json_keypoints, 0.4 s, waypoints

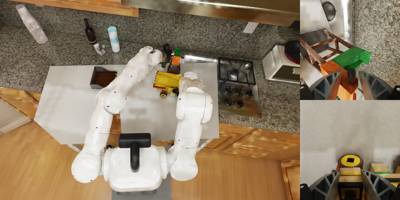R 461 -298 90, 27 -8 -96, 24 97 -1, 31. L 676 -223 245, 61 -53 -59, 62 -16 77, 27. Camera -117 -39 1085, 48 -3 -88, -3 -100 2
{"right": {"points": [428.9, -288.9, 205.1, 455.2, -323.3, 90.3, 467.4, -273.5, 89.6]}, "left": {"points": [602.7, -159.3, 315.5, 690.3, -226.6, 262.9, 661.1, -219.2, 226.3]}}

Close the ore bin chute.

{"right": {"points": [428.9, -288.9, 205.1, 458.9, -308.1, 90.1, 463.6, -288.7, 89.8]}, "left": {"points": [571.8, -132.7, 347.8, 659.6, -200.3, 295.9, 630.2, -192.9, 258.6]}}
